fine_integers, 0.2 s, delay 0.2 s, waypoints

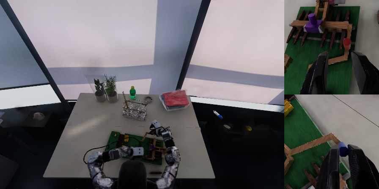R 412 -112 103, 41 55 -73, 68 -71 -15, 12. L 239 -43 110, 17 -72 -67, -98 -3 -21, 30. Camera -104 -17 1073, 69 -1 -73, 2 -100 3
41211,-11164,10312,-24414,-9004,-8561,1163,23868,-4266,10953,17503,-18496,9778,3044

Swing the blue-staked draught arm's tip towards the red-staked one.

41181,-10616,10377,-26392,-9026,-7035,0,23902,-4214,10961,17556,-18504,9794,3126
